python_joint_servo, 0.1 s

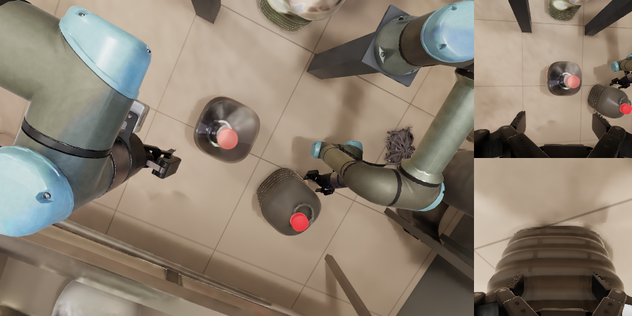R joints -74 21 72 -212 -111 33, -544 -501 152, -52 22 -82, -37 -93 -1, 87. L joints 267 -95 101 -96 -84 -3, -461 170 988, 0 -12 -99, 0 -99 12, 87. Camera -314 85 1531, -18 -14 -97, 43 -90 5
right.servo_j([-1.293, 0.371, 1.255, -3.695, -1.940, 0.576])
right.gripper.move(0.087)
left.servo_j([4.652, -1.659, 1.755, -1.670, -1.463, -0.048])
left.gripper.move(0.087)

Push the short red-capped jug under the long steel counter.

right.servo_j([-1.289, 0.386, 1.241, -3.701, -1.944, 0.579])
right.gripper.move(0.088)
